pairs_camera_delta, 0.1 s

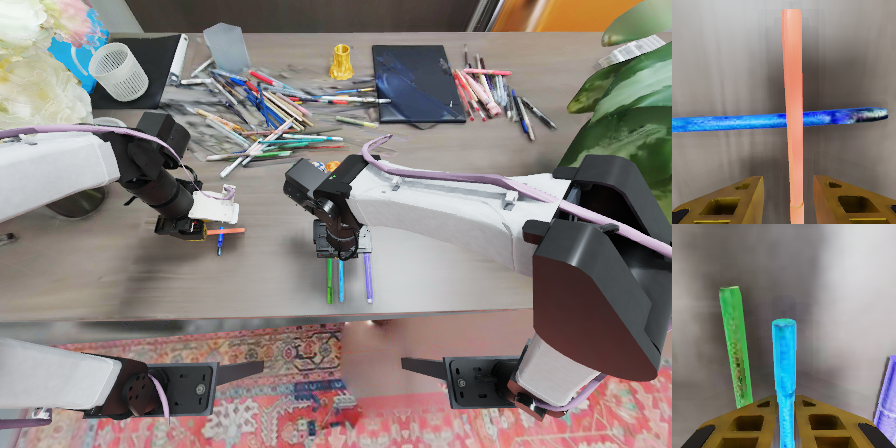R 9 55 561, -2 41 91, 100 -2 3, 5. L -274 3 562, 5 40 91, 3 91 -41, 25. Camera 553, 1 -42 -91

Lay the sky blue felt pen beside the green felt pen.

R: position x=+3 y=+5 z=+5 rotation rx=-0.3 ry=+0.3 rz=-0.1 grip=-5 | L: position x=+0 y=+9 z=+9 rotation rx=-1.0 ry=-0.3 rz=+0.1 grip=+1
